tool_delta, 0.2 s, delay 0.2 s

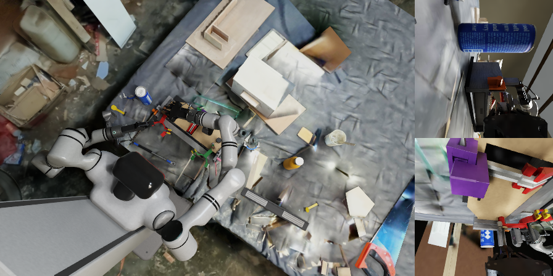R -176 1162 331, -81 48 34, -39 0 -92, 10. L -253 1233 282, 97 -1 23, 0 -100 0, 14. Camera 1321, 0 98 17, 100 0 0

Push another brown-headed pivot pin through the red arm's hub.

R508501505500500500490 L500500500500500500486
